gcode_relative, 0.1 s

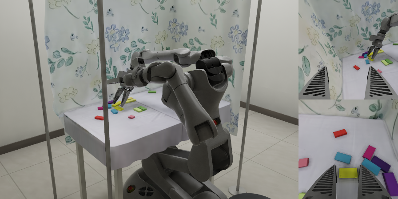R 617 91 46, -5 57 -82, 100 8 -1, 69. L 266 317 309, 93 -4 -37, -15 -95 -26, 119. Camera -963 1163 765, 72 -61 -34, -65 -76 0

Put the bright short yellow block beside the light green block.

T1 G91 G1 X0.4 Y-0.3 Z0.2 A0.0 B0.0 C0.0 S69.8
